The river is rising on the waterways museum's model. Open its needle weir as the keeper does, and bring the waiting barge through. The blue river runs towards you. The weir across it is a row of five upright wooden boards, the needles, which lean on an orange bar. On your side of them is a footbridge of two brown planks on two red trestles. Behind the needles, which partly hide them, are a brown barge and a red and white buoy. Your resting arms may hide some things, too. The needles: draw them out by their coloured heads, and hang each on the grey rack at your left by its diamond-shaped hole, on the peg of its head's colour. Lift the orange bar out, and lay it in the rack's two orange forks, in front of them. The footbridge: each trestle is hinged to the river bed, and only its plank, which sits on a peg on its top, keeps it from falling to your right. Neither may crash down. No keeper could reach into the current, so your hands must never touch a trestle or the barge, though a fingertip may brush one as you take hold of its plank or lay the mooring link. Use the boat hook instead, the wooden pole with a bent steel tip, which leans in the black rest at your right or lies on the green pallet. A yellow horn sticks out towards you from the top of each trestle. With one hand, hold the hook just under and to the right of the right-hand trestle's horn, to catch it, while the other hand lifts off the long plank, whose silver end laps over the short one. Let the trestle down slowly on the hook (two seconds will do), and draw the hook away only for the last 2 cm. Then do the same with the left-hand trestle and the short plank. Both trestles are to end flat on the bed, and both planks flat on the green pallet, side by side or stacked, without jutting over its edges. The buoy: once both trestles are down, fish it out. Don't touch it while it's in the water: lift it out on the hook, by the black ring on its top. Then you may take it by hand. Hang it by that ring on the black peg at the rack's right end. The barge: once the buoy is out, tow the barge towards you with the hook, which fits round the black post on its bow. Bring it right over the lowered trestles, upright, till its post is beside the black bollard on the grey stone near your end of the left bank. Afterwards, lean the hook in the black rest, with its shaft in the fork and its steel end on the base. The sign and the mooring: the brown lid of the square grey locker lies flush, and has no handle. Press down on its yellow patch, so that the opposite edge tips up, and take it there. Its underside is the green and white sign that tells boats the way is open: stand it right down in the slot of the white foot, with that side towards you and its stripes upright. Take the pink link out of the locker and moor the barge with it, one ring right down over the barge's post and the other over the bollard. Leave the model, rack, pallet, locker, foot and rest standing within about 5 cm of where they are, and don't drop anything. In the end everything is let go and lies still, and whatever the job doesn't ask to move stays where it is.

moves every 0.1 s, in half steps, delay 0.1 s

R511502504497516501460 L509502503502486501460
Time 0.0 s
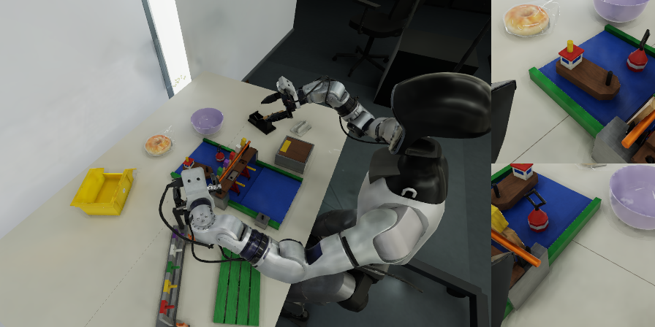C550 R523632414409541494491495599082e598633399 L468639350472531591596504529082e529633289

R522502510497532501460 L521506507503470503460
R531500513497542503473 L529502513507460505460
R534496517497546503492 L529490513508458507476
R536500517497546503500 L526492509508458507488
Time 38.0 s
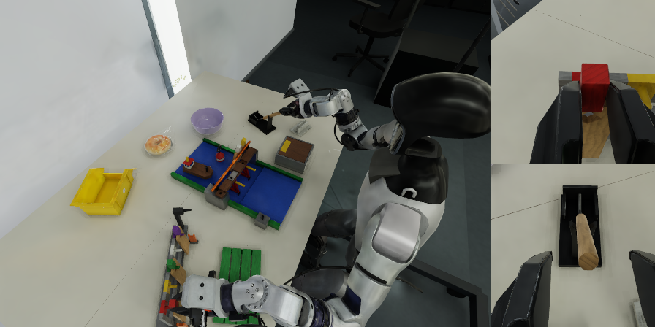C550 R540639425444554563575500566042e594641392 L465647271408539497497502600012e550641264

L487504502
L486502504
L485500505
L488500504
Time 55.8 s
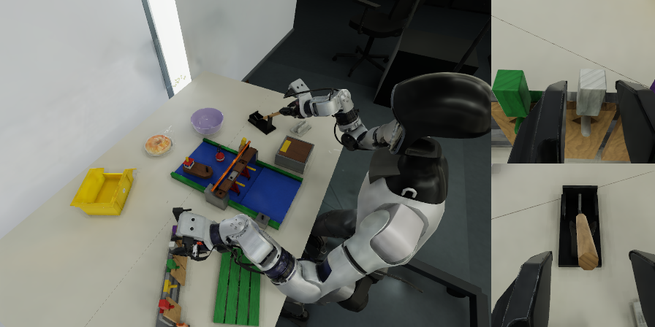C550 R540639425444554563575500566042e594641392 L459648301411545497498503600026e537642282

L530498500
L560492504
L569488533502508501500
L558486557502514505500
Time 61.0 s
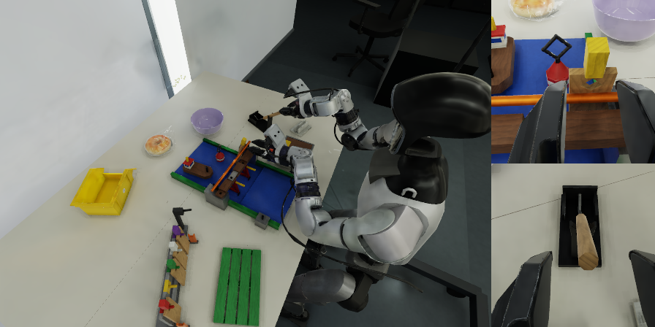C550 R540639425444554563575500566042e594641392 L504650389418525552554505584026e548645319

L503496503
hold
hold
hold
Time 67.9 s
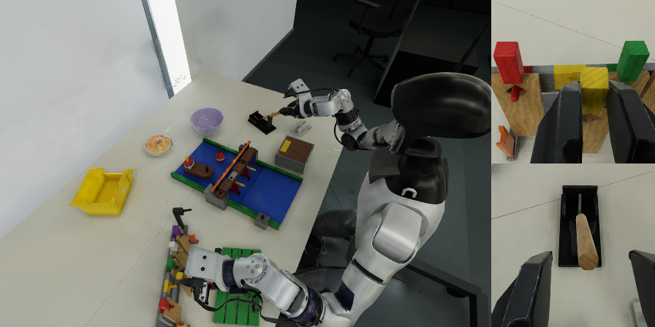C550 R540639425444554563575500566042e594641392 L467646284411545505506501600012e546640266

L495502485
L498500487
L500498489
L500498489
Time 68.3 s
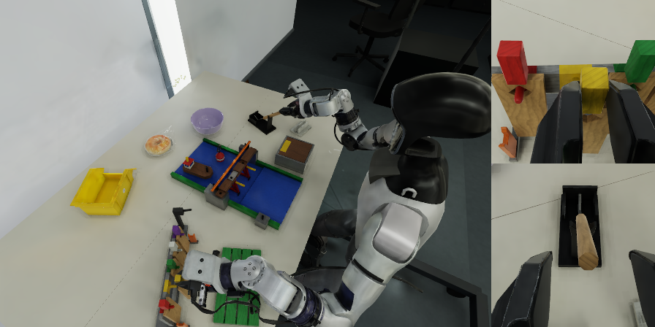C550 R540639425444554563575500566042e594641392 L466647283411546505506501600012e546639266

L500498487
L500500489
L500500494
L499498496
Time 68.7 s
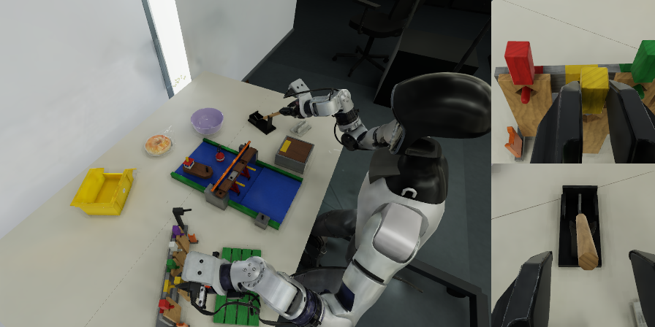C550 R540639425444554563575500566042e594641392 L466647282411546503505502600012e546639266

hold
hold
hold
hold
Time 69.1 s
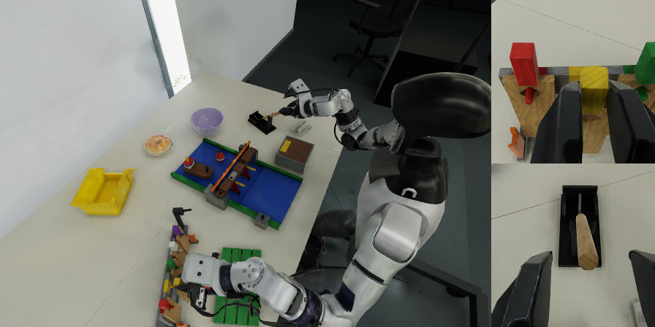C550 R540639425444554563575500566042e594641392 L466646281411546503504502600012e546639266

L495502502499492502490
L490504503499484504490
L492506506499486504490
L497506503497494501490
L493502502
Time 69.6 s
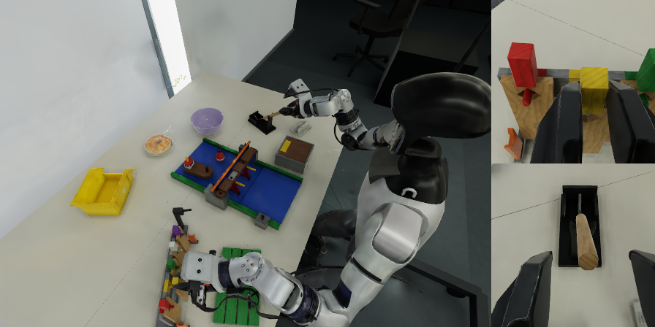C550 R540639425444554563575500566042e594641392 L465647281410544497498502600012e545640268

L488502504
L488502504
L486502504
L484500503
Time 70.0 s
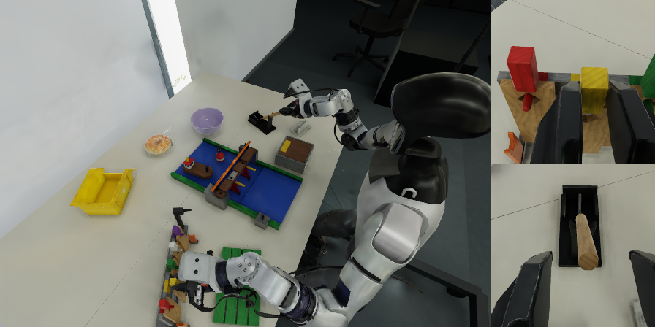C550 R540639425444554563575500566042e594641392 L463648281411545497497503600012e544640268

L486500504
L492500504
L496500505
L499496504
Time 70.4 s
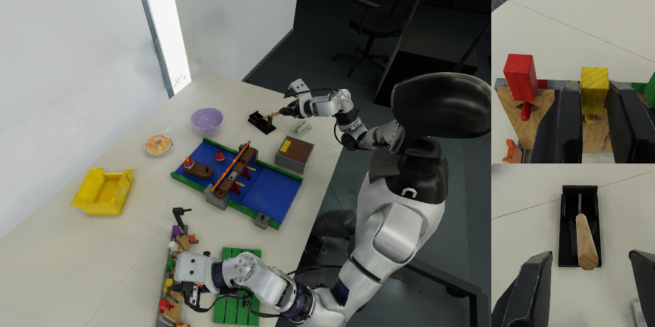C550 R540639425444554563575500566042e594641392 L461648281411545496497503600012e543639268

L499496504
L499496504
L499498504
hold
hold
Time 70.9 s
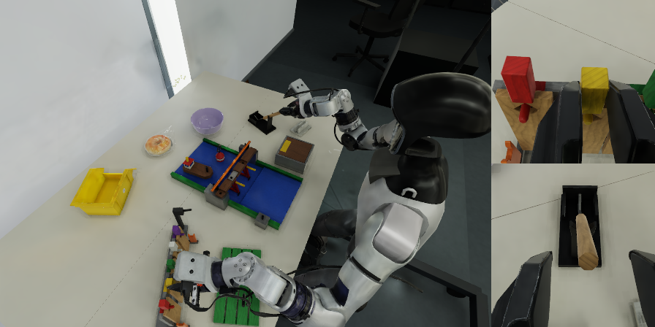C550 R540639425444554563575500566042e594641392 L461648281411545497498503600012e543639269

hold
L493500502
L487502502
L489504500500500500515
L494506498500500500515
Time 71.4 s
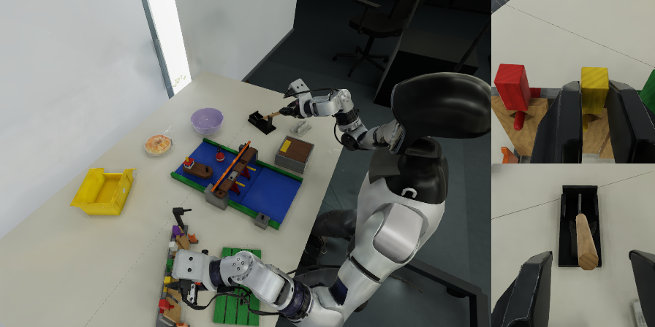C550 R540639425444554563575500566042e594641392 L460648282410544497498503600013e543639269

L499504497500500500512
L499504497
L501504496
L501504496
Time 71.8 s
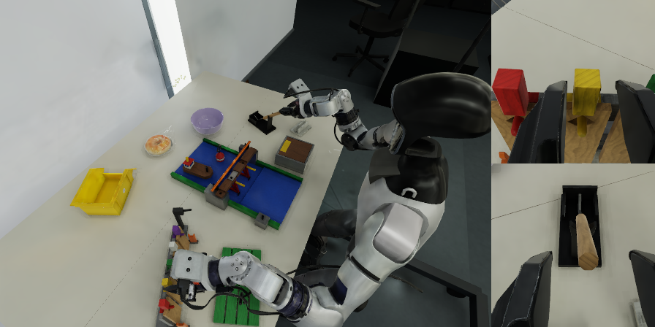C550 R540639425444554563575500566042e594641392 L459648282410544497499503600026e542639269

L501502496
L530498500
L556492503
L562486524496512501491
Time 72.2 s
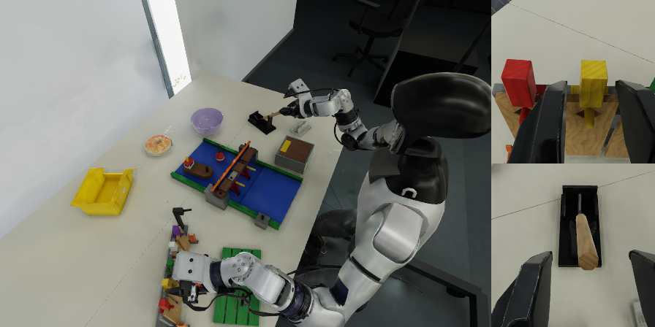C550 R540639425444554563575500566042e594641392 L462648281411544496497504600026e544639268

L551484542491524501491
L536490555485534499494
L528494563482540498500
L524498570480542495500
